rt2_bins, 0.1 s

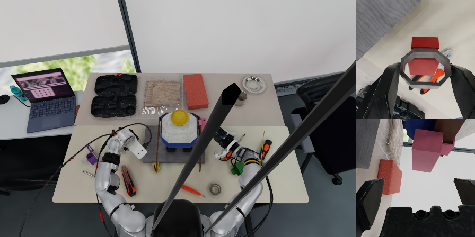R 410 -170 132, 74 67 -10, 1 14 99, 81. L 359 209 96, 19 5 -98, -72 69 -10, 46. Camera -2 0 981, 49 -1 -87, -1 -100 0

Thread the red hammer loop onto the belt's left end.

0 128 126 127 122 129 128 0 123 128 131 125 131 131 253
